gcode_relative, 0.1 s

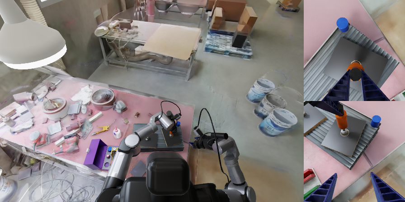R 398 -294 250, 52 39 -76, 60 -80 0, 61. L 517 -160 220, 31 -39 -87, -77 -63 0, 20. Camera -73 43 1234, 66 -3 -75, -2 -100 2

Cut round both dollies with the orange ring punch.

T1 G91 G1 X0.0 Y0.0 Z0.0 A0.0 B0.0 C0.0 S62.4
T2 G91 G1 X-2.4 Y10.5 Z6.0 A-0.2 B0.0 C0.1 S6.2
